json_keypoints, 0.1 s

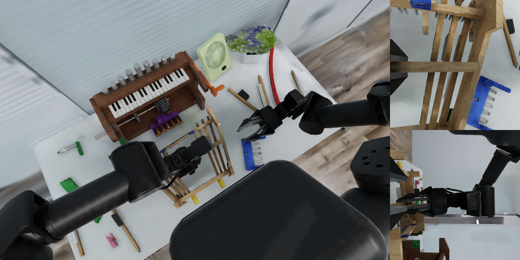R 251 -217 183, 1 100 7, 100 -1 0, 33. L 280 -44 112, 6 -50 -86, -100 0 -8, 14. Camera 163 28 848, 26 -16 -95, -52 -85 0
{"right": {"points": [248.9, -336.7, 174.3, 224.2, -216.7, 182.9, 277.0, -217.4, 183.1]}, "left": {"points": [272.0, 16.7, 215.2, 262.8, -43.6, 110.5, 296.9, -43.6, 113.1]}}

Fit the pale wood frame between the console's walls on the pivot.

{"right": {"points": [248.7, -336.5, 174.3, 223.4, -216.4, 183.0, 277.2, -217.2, 183.1]}, "left": {"points": [264.6, 35.0, 230.9, 261.9, -39.3, 136.1, 281.8, -39.1, 137.5]}}
